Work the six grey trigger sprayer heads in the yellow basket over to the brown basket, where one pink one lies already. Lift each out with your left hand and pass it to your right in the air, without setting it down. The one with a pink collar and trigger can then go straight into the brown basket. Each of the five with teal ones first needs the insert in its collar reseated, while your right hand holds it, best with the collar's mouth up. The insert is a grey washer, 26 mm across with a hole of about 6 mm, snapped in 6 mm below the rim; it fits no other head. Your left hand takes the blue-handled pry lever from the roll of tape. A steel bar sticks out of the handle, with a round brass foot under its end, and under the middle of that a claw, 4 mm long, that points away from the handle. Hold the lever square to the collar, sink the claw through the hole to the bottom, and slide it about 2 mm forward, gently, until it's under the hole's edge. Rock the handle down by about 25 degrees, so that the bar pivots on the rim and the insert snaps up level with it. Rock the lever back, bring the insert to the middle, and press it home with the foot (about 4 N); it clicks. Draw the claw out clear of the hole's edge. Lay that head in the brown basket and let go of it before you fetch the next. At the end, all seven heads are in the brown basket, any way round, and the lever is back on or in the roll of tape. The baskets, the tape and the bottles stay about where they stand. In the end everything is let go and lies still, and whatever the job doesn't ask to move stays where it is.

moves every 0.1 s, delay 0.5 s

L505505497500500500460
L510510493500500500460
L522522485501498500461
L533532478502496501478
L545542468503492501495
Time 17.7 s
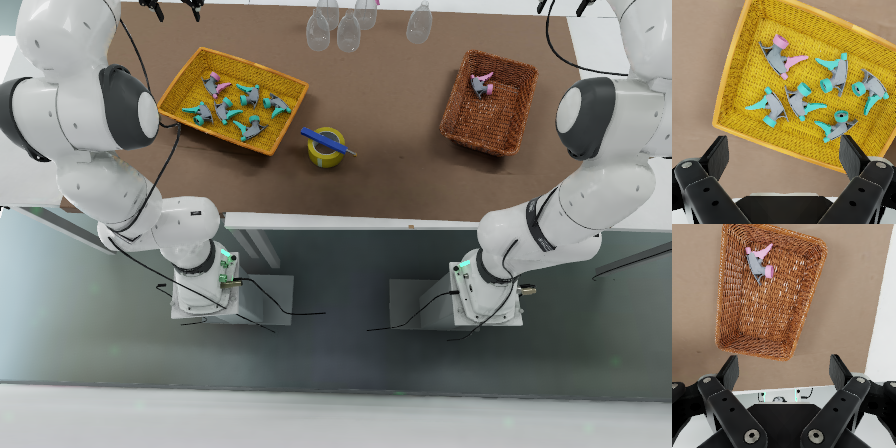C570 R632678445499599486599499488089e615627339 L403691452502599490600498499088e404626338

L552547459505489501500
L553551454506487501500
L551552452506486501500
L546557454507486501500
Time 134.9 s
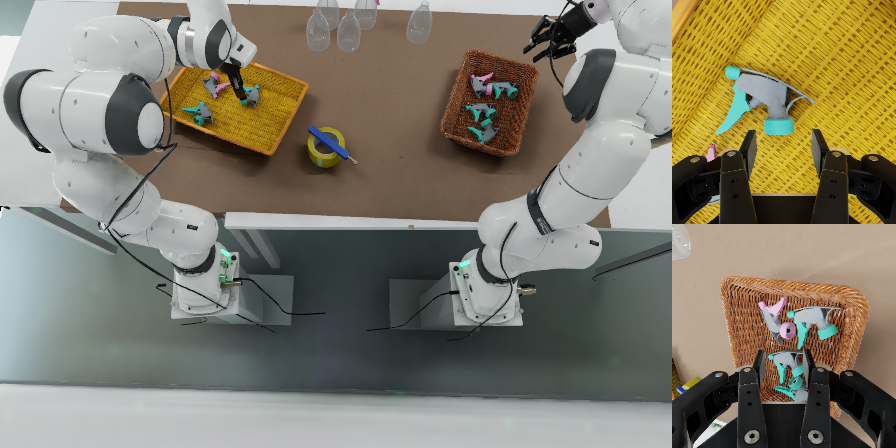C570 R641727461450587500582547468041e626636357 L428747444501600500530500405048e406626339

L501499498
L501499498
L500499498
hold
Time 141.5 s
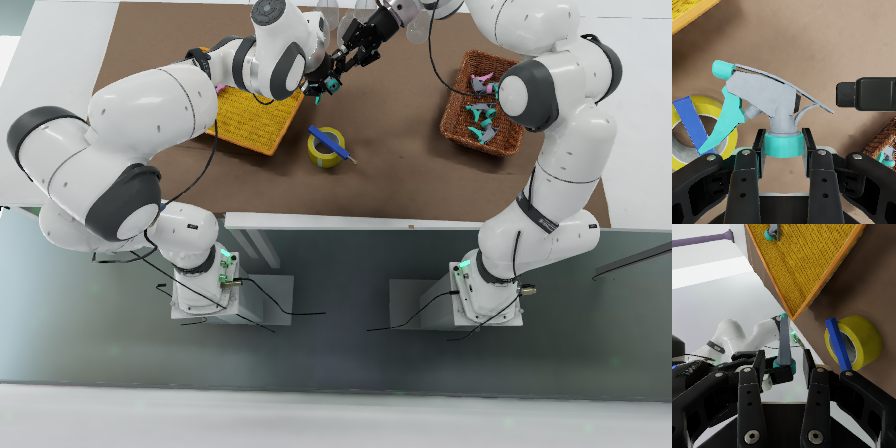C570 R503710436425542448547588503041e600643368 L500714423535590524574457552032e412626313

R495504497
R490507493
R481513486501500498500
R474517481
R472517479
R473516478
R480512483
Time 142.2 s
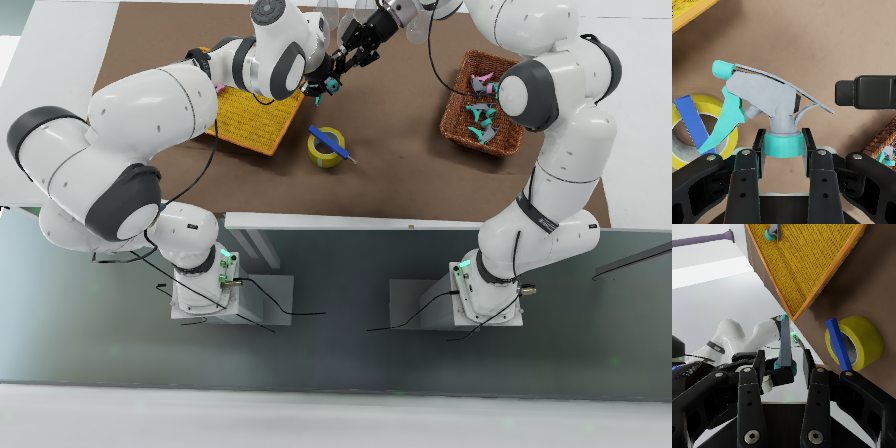C570 R502710436425542448547588503041e600643368 L500714422535590524574457552032e412626313

R486509488
R493505493
R497502497
R498500498
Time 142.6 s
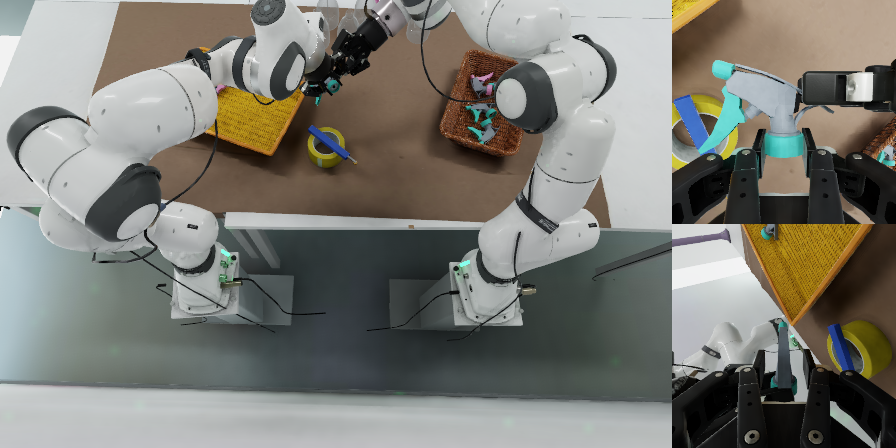C570 R495714432426543449548588503041e598643368 L500714422535590524574457552032e412626313

hold
R499499499500500499460
R499499498500500499460
R499500498500500499460
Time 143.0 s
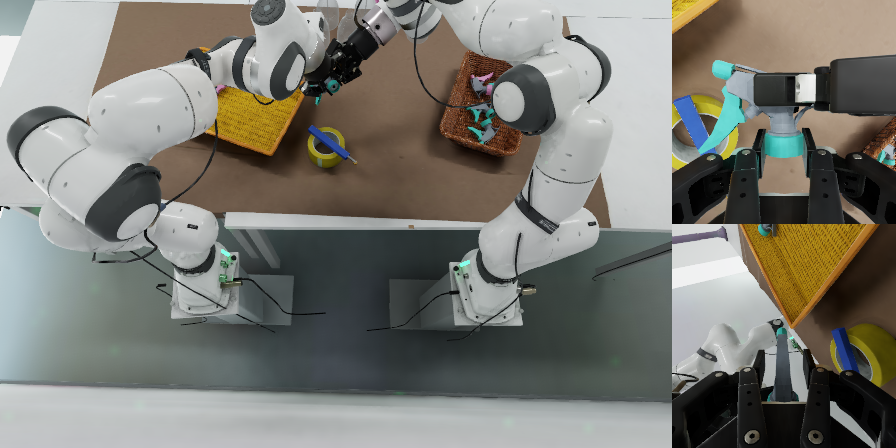C570 R491717428426543448549587503041e596643367 L500714422535590524574457551032e412626313

R499499499500500499477
R499499499500500499486
R499499499500500499486
R500499499500500499486 L500499500500500500516
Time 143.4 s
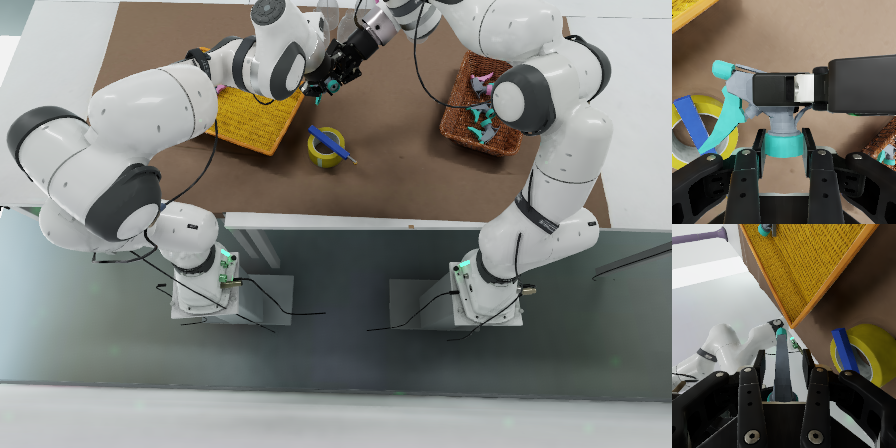C570 R491717428426543448549587503032e596643367 L500714422535590524574457551032e412626313

L500499500500500500516
L497490498500500500516
L494482496500500500509
R501499501 L489470489
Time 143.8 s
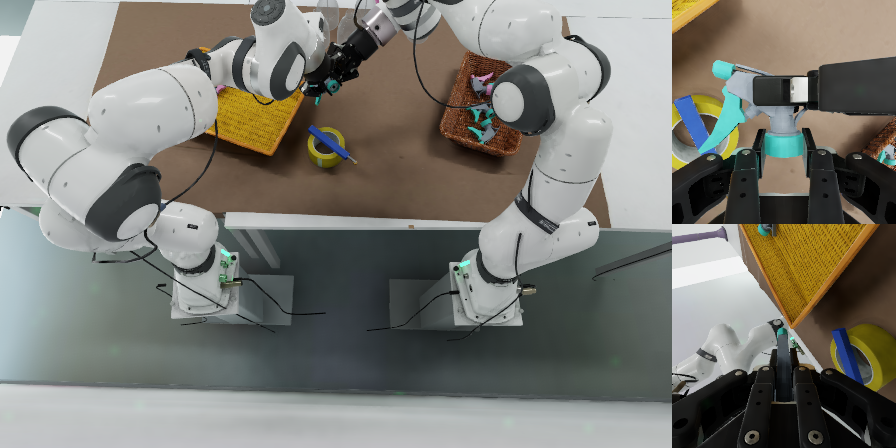C570 R490718428426543448549587503015e596643367 L500715422535591523574458551032e412626313

R502500502 L485461483
R502500502 L489474472497499499500
R502501501 L493490463494498499500
R507497505 L499512458488497498500
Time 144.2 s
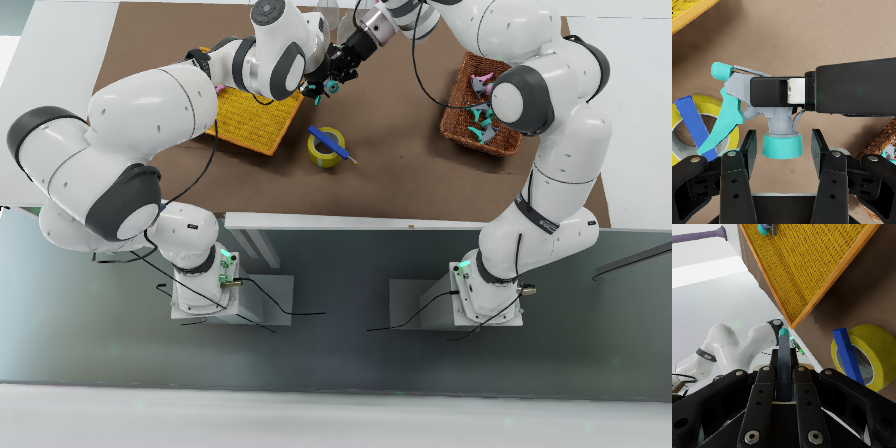C570 R490718427426544448549587504014e596643367 L500714422535591523575458552048e412626312

R512493509 L502527457483496498500
R526487514496504499490 L503535460480494499500
R537482518492507498490 L505537463478493499500
R542482514479517497490 L510539468477492500493
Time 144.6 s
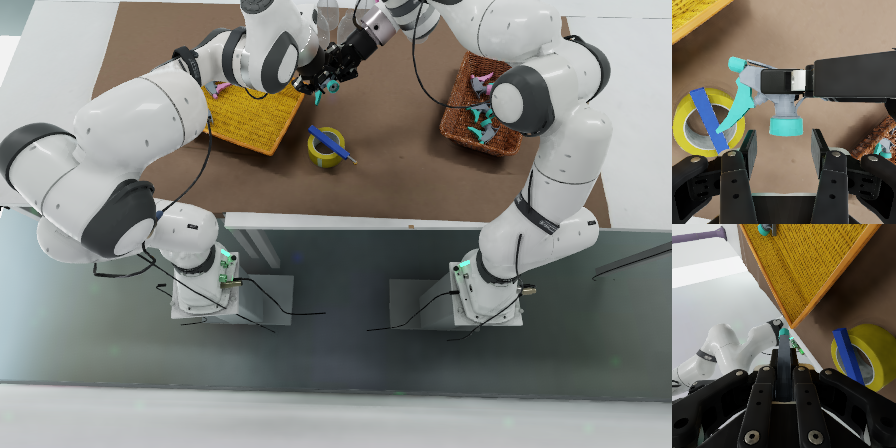C570 R490717428426544448549587504014e596643366 L497707418536591521574459553048e410626306

R540485508468526496490 L514542472476492500493
R537492498458532496490 L518546478476492501494
R535497490453534496490 L522548483476493501500
R534499485449533498490 L525549486480494501500
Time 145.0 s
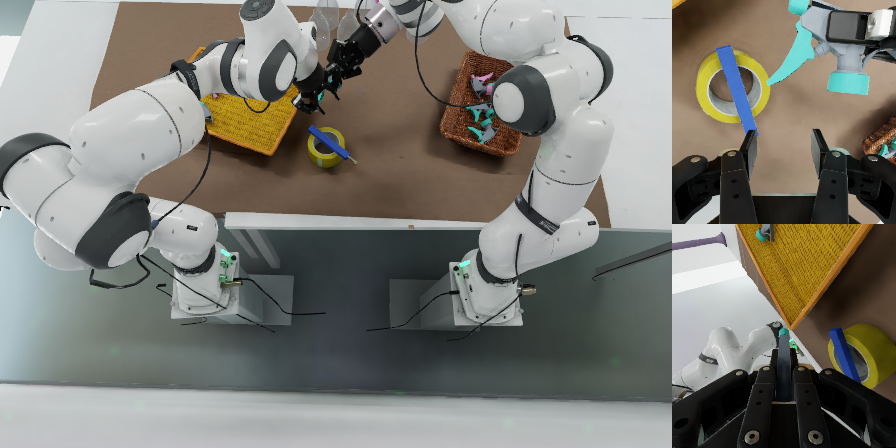C570 R494716431425544450551586501014e597642366 L497714406536593507573467559048e409627304

R534500483447532499490 L528547488484495501500
R533501482447529502490 L526540491490496501500
R531501481447526504490 L524533494494496501500
R529500481454520506490 L519520497497496501500
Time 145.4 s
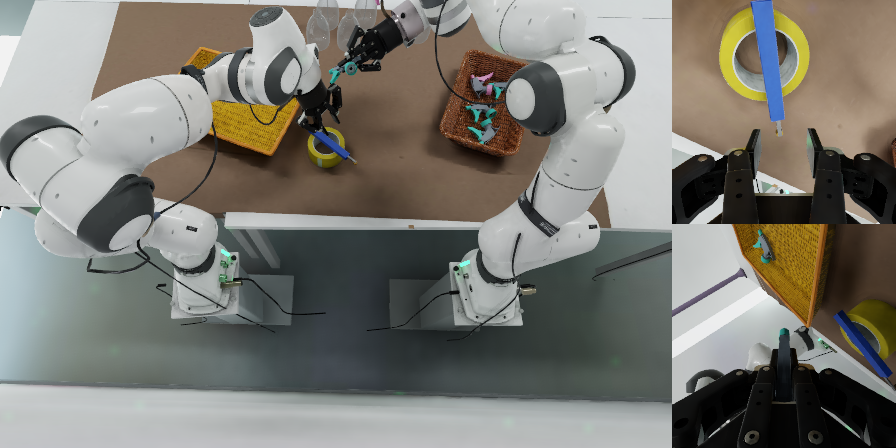C570 R505712437414533460548578460014e602639363 L498726397536593489570481569041e410626311

R526499482461516507490 L514509499498496500500
R523498484473510506490 L511502501499496500500
R521496486482506505490 L509500502500496500500
R514493490490503504490 L509500502500497501500
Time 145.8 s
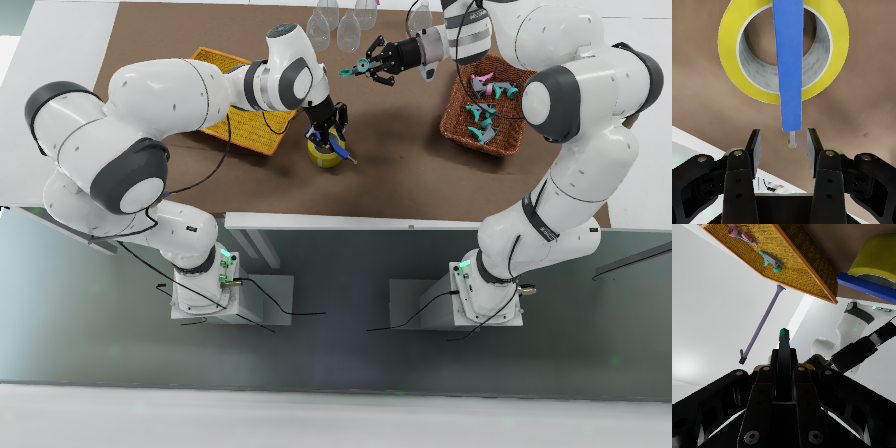C570 R514713434404515478526541413014e606634356 L503740392535591476569493572041e414625324

R507491494495502504490 L508500502500497501500
R502490496498501503490 L507501501
R499490496499500503490 L505502502
R499490497 L502503502
